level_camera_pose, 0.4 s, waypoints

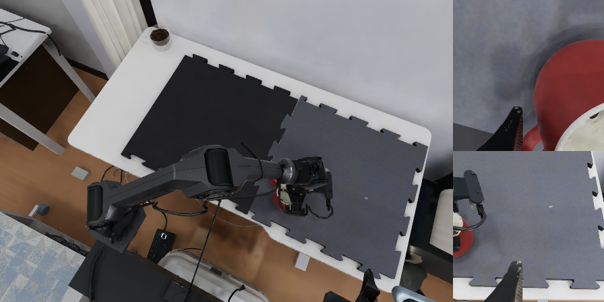R 319 607 -41, 30 65 69, 93 -2 -38, 88. L 198 875 201, -3 100 -1, -8 -1 -100, 98. Camera 964, 0 93 36, 100 0 0
R580652240530565569593498462088 L550719300497600499492499400098

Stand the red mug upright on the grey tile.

R580652240530565570593498462088 L548700301497600500492499400100
